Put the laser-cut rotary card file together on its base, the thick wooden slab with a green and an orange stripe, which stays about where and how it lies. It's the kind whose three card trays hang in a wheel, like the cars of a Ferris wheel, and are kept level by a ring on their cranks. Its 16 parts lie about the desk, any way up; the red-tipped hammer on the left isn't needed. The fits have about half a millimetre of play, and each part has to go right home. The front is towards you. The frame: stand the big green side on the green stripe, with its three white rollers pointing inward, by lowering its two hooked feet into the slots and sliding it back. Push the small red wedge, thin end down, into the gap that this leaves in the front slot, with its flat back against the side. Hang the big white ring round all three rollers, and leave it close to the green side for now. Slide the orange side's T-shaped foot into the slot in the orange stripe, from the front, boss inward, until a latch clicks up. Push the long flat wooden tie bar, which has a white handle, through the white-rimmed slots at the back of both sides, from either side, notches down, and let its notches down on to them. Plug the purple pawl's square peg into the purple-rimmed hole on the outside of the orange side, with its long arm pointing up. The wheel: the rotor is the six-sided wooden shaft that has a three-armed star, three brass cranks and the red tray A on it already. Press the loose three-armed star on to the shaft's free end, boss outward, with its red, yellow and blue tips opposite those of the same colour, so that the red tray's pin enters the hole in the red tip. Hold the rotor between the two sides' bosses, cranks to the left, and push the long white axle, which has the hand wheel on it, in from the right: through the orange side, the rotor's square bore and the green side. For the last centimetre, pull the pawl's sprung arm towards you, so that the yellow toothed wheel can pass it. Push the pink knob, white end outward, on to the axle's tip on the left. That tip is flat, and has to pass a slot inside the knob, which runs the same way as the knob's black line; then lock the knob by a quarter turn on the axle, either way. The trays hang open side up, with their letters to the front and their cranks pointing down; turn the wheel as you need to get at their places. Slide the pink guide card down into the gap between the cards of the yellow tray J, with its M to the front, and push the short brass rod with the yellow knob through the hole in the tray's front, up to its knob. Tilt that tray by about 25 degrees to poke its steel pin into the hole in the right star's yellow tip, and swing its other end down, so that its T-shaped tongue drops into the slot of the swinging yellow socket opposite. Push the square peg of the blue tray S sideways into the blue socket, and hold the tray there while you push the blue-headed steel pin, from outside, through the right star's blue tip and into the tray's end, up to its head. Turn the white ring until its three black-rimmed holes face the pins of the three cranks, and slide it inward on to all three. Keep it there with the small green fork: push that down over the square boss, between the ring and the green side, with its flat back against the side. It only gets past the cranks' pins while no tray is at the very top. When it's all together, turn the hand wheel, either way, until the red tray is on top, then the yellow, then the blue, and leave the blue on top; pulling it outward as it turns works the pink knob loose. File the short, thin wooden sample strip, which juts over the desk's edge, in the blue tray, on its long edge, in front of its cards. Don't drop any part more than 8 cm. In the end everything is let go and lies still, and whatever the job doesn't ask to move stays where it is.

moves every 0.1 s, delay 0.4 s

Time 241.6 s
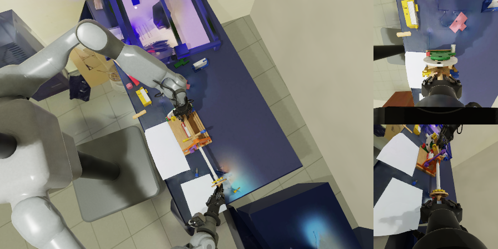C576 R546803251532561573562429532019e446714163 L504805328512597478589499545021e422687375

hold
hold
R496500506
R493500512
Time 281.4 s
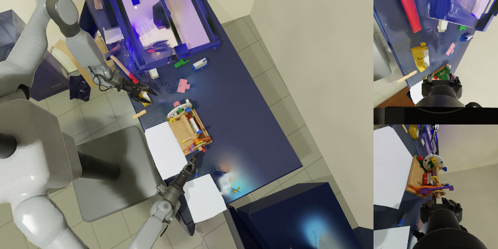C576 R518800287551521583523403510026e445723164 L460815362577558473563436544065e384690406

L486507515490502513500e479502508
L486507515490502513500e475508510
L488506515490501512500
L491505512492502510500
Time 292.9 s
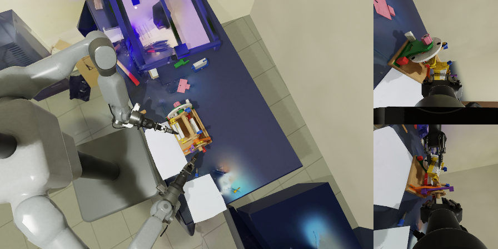C576 R518800287551521583523403510026e445723164 L495801312593523473515405472047e425704372

L500504501494500497490
hold
hold
hold
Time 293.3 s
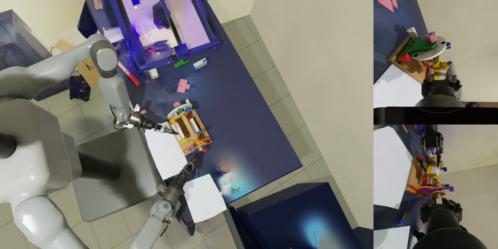C576 R518800287551521583523403510026e445723164 L495803311594516471511402482047e423710374

hold
hold
hold
hold
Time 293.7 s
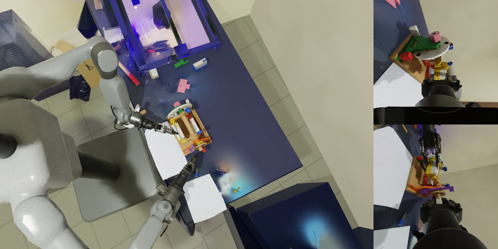C576 R518800287551521583523403510026e445723164 L495804311595513471509402485047e423714374

L500501501499500499490
L499502501497500498490
L499503501497500498490
L500502500497500498490
L501501499
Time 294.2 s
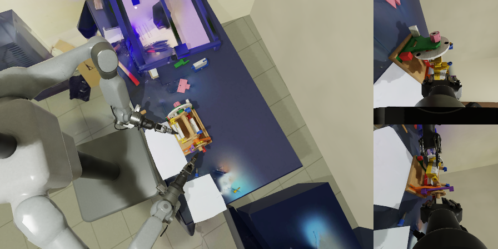C576 R518800287551521583523403510026e445723164 L495804311595513471509401485047e422714374

L500502499498500499490
L500502499498500499490e495509504
L500502500497500499490e494510504
L500503501496500498490
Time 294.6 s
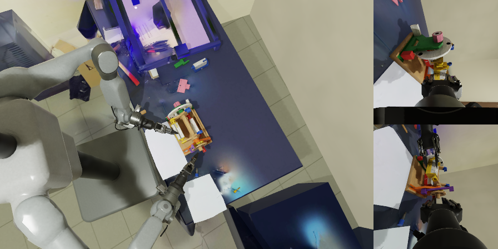C576 R518800287551521583523403510026e445723164 L495804312595509470506401490047e421717375

L500503499495500497490
L500504499495500497490
L501504499495500497490
L501502499497500498490
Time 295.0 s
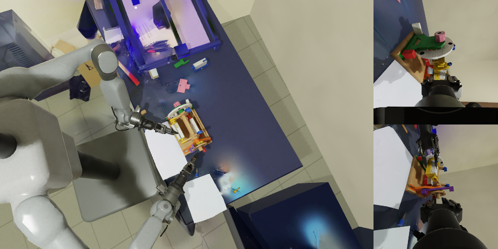C576 R518800287551521583523403510026e445723164 L495805312595506470504400494047e420721376

hold
hold
hold
hold
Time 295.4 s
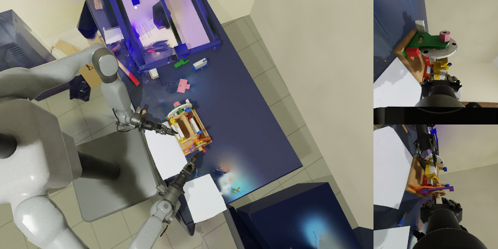C576 R518800287551521583523403510026e445723164 L495806311595500470500400500047e418726375

L500500500500500500509
hold
L500500501500500500514
L500500501500500500511
L499501500500500500507
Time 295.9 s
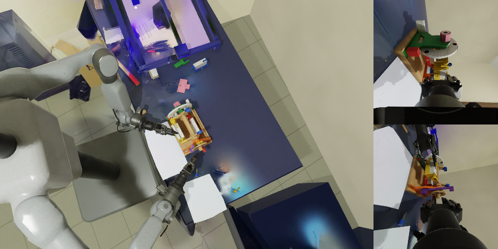C576 R518800287551521583523403510026e445723164 L495806311595499470500400501047e418727375

hold
hold
hold
L488501504
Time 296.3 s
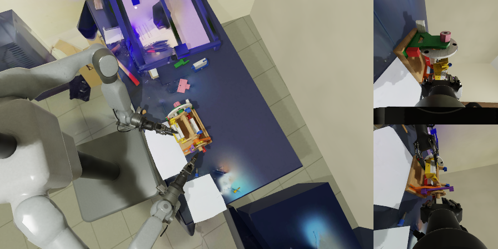C576 R518800287551521583523403510026e445723164 L495806312595499470499400501057e418727375

L479501507
L476503508
L486502503
L489501502
L488500503
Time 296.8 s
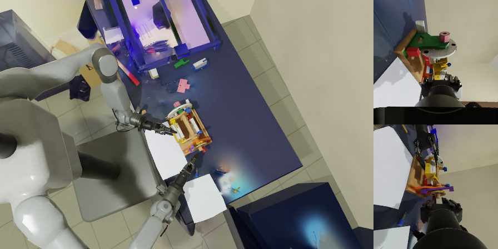C576 R518800287551521583523403510026e445723164 L493805312595499470499400501058e418727376

L487502505
L490502503
L492501503
L493501502
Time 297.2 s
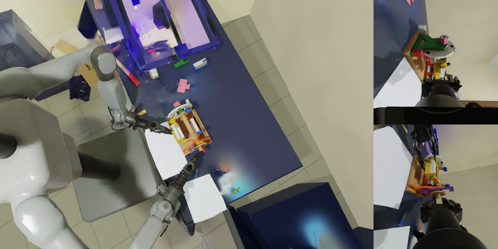C576 R518800287551521583523403510026e445723164 L487806314595499470499400501058e416727378

L493501502
L493501502
L493501502
L495501502
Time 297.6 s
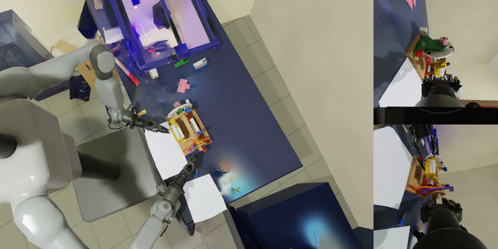C576 R518800287551521583523403510026e445723164 L483806315595499470499400501058e414727380

L497501501
hold
hold
hold
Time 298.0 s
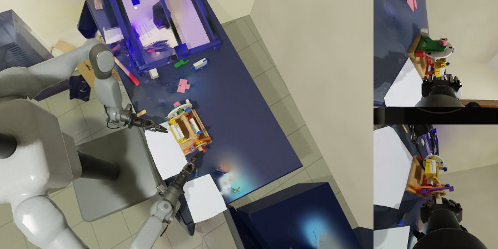C576 R518800287551521583523403510026e445723164 L481806316595499470499400501058e414727380

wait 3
L503480511495497505487
L507459522490493510487
L511447527488491511491
L509450523487492511500
L508460525486492511500e473455528
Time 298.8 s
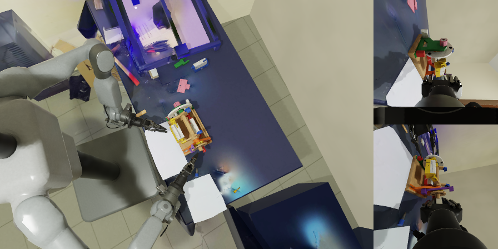C576 R518800287551521583523403510026e445723164 L481805318596502471503400503054e412722383

L509467525486492511500e470462525
L509477526487492511500
L511480525487492511500
L510488526487491511500
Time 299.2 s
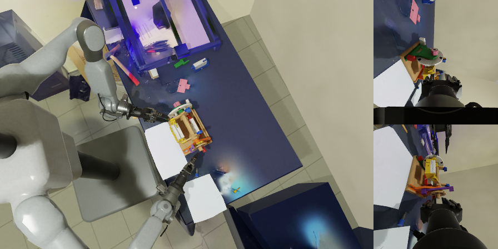C576 R518800287551521583523403510026e445723164 L484789328597513481517403519045e407706393

L511489526487491510500
L510494526487492511500
L512493527488492510500
L512494528488492510500
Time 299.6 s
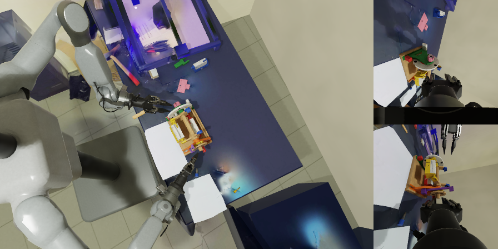C576 R518800287551521583523403510026e445723164 L487782340596528490530413540045e396693401

L512494528488491510500e475493509
L513494529488491510500e477495508
L513495528487491510500
L513496530488491510500
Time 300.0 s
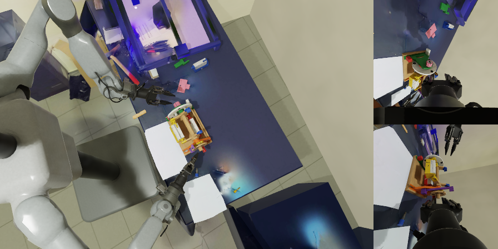C576 R518800287551521583523403510026e445723164 L490781350590543495538428559045e387686405

L513498530488491510500
L513503531488491510500
L513508532488491510500
L512517529490492509500
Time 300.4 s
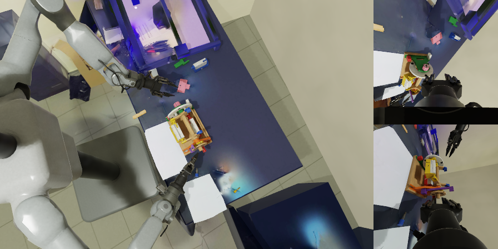C576 R518800287551521583523403510026e445723164 L494782361582557496540448575045e379684408

L511524526492493508500
L507524518493495507500e509515500
L507525516494496505500e508518500
L507529514494496505500
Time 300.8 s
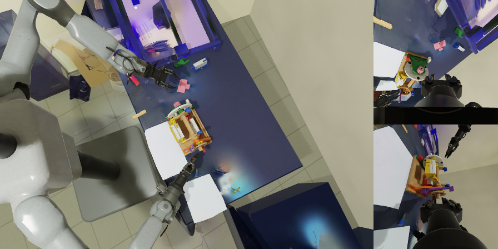C576 R518800287551521583523403510026e445723164 L497786372572569494537469588045e377683408

L506534514495495505500
L506520508497497503500
L505522508497498503500
L506527509496497503500
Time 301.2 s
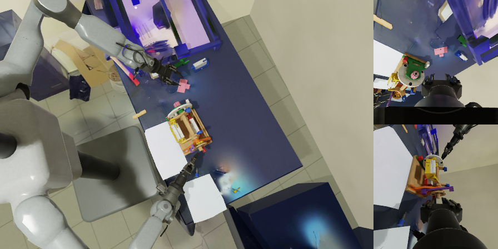C576 R518800287551521583523403510026e445723164 L499799380564576491532483593045e381689407

L505533511496496504500e511523496
L504522508497498503500e507518497
L505516507497498502500
L506515507497498502500
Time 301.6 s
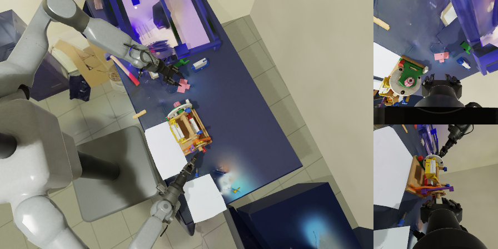C576 R518800287551521583523403510026e445723164 L501808383561578490529489595045e386694406

L504516505497498502500
L504512505
L504509503499499501500
L504507502
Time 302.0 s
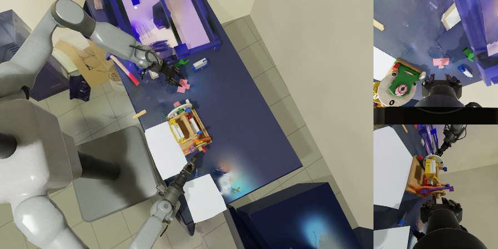C576 R518800287551521583523403510026e445723164 L501819387557581488526496596045e390701405

L504505501498499500500
L503504501
L503504501499500500500
L504504499499500501500
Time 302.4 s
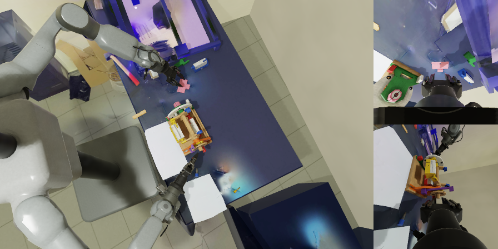C576 R518800287551521583523403510026e445723164 L502823389556582488525498597045e392704403

L504504500
L503502500
L502500500
L503498498
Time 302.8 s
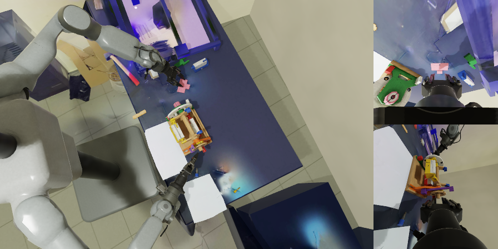C576 R518800287551521583523403510026e445723164 L502826389555582487524499597045e393705403

L503498498
L502498498
hold
hold
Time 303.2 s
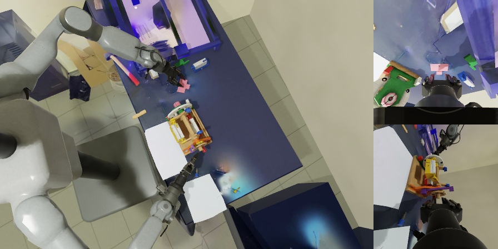C576 R518800287551521583523403510026e445723164 L502827390555583487524500597045e394706402

hold
L505506498
L509511498
L509514497
L506511500
L504507501500499500500
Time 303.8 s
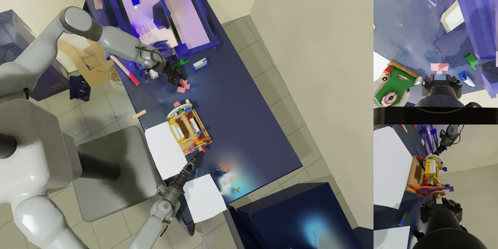C576 R518800287551521583523403510026e445723164 L504827389555582487524500597045e395707401

L503506501
L503506500
L503506499
L503506500
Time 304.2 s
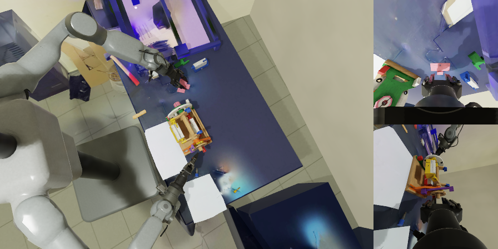C576 R518800287551521583523403510026e445723164 L506831388555582486524500597045e398710399

L503506500
L503506500
L502504500
L500502501500500500460
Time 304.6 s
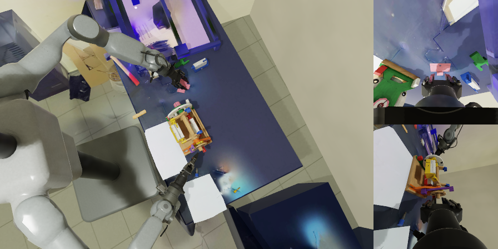C576 R518800287551521583523403510026e445723164 L508833388555582487523500597045e399712398

L499501501500500500460
L499501500500500500467
L499501500500500500474
L499501500500500501474
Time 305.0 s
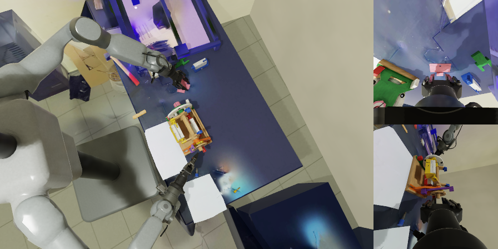C576 R518800287551521583523403510026e445723164 L509834388555582487523500597040e400713397

L499501500500500501474
hold
hold
hold
hold
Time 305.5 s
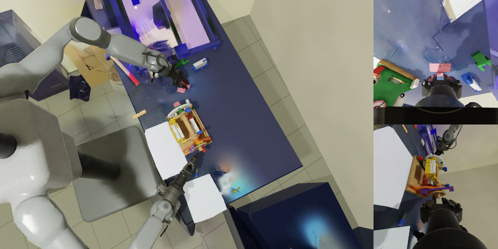C576 R518800287551521583523403510026e444722163 L509834388555582487523500597027e400712397

R500477501499499500494 L499484499
R499454501499499500494 L499468497500500499490
R502435501 L502451486498500496490
R502436500 L500448474496500495490
R499438502500498496500 L499447465495501495490
R496438503499496494500 L498448464496501494490
R493454506498494493500 L499456467496501494490e478492511
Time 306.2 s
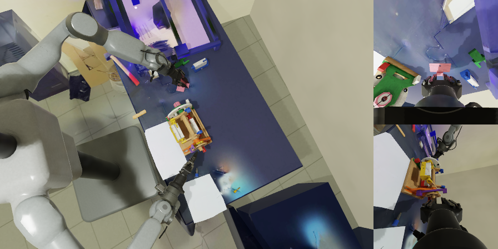C576 R517787287550523584524404512021e441717159 L508824387556582487523500597027e397707400

R491469508498492492500 L498465469496501495490e481498509
R489480509497491493500 L499469473496500496490
R493486506498495495500 L499479481497501497490
R493490507498495494500 L501478481498501496490
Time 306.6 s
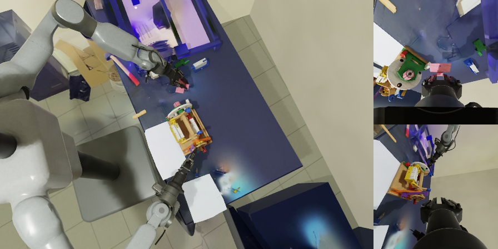C576 R515765289546521586517403515021e436710154 L507805374561577482523504597027e389699405

R489496509497492493500 L499476478497500496490
R488496510496491493500 L499470469496500495490
R494497507498495495500 L500479480497500496490
R494497507498495495500 L499481479497501496490e493504503
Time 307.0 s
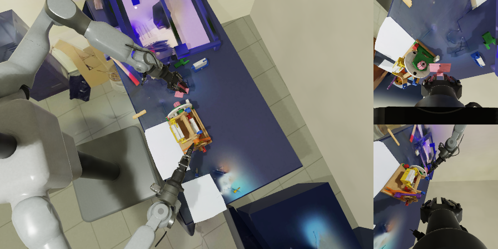C576 R511760292539521589507402520021e435708153 L506797366564574479524506597027e384697407

R490500509497492493500 L499477476497500495490
R489499511496491492500 L498474468496501494490
R494499507498495495500 L498482477497501496490
R493498507498495495500 L499482481497500496490
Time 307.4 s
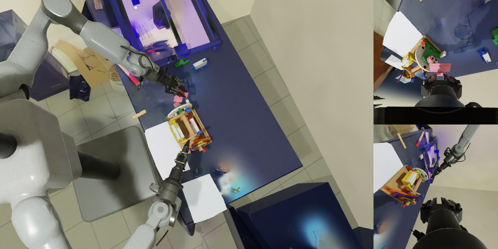C576 R507759295533522592498403524021e436708154 L506789357568570476524509597027e382697408

R490500509497492494500 L499477477497500495490
R489499511497491493500 L498473469496500495490
R495498508498495495500 L499480479497500496490
R493498508498495495500 L499480479497501496490e498506501
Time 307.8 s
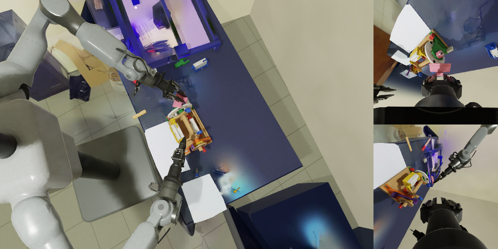C576 R503760299525524594486405528021e437709155 L505781347572564473525512596027e381697408

R489499509497492493500 L499477475497500495490e500507500
R489498510497491493500 L498475470496500495490
R494497508498494495500 L498483478497501497490
R495497507498496495500 L499485482498501497490
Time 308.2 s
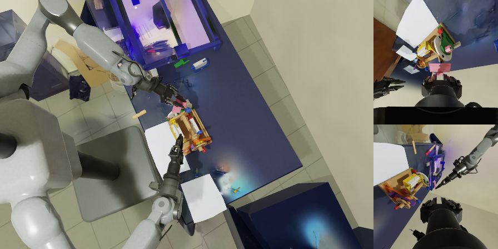C576 R499760302517526595475408530021e439709156 L504773338575559471526514595027e380698408

R494499506498496495500 L500485485498500497490
R493499506499495496500 L499485482498501497490
R494498506499496497500 L499488487498500497490
R498499504499497498500 L500490490
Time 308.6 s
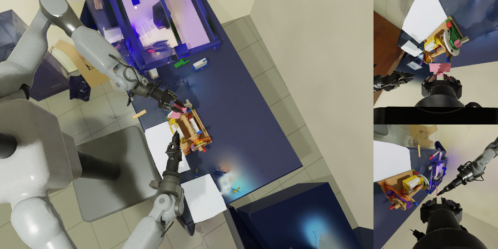C576 R495760305511529595465411530021e441710158 L504766330578554469527517595027e381699408

R498498503499498498500 L500492491
R499499503499498498500 L500492492499500498490
R498499503 L500492494e499505500
R498499503500499499500 L500493495
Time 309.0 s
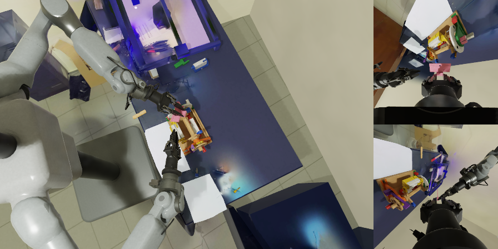C576 R492760307506530595460413530021e442710159 L503762325579551467527518594027e382699408

R499499502500499498500 L500495495499500499490
R498499502500498498500 L500494496
R498498502 L500496496
L501496497
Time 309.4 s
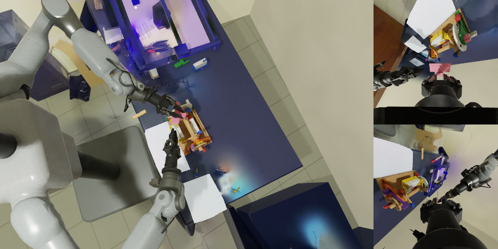C576 R492760307505531595458414530021e443710159 L503760322580550467528518594027e383699408

L501497499
L501497500
L501497500
L501498500
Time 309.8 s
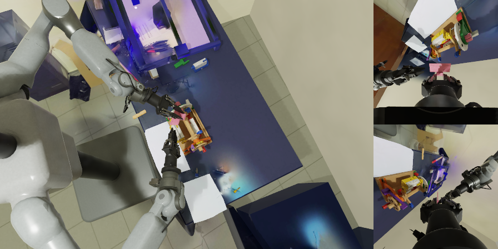C576 R491759308504531595456415529021e443710159 L503759321580550466528519594027e383700408

hold
hold
hold
R501504508
R502507515
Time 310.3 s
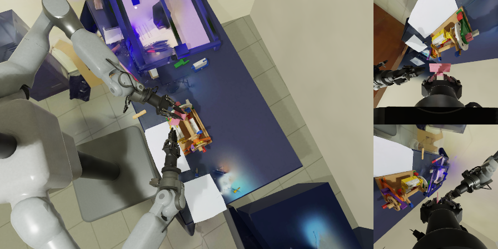C576 R491759308504531595456415529021e444710160 L503759321580549466528519594027e383700407

R500507515
R499507513
R499506511499500502500
R499506509
R499503507
R500503506
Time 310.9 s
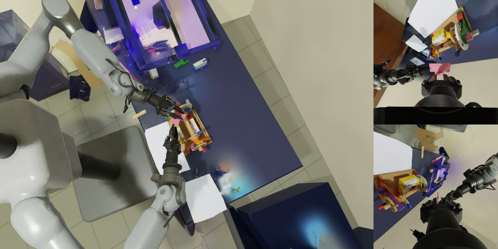C576 R492761313504531595455415529021e447711163 L503759321580549466528519594027e383700407

R500503506
R500504506
R499504506
R499504504
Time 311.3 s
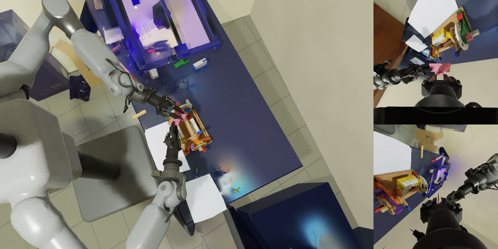C576 R492762316504532595456415530021e449713165 L503759321580549466528519594027e383700407

R499503502500500500479
R500502500500500500479
R499502500500500501488
hold
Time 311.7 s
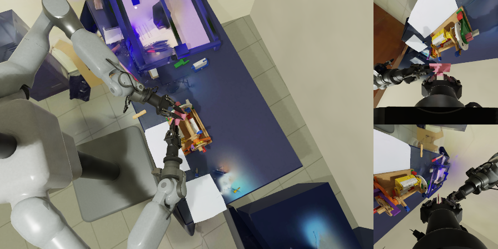C576 R492763319503531595456415530021e450713167 L503759321580549466528519594027e383700407

hold
hold
hold
hold
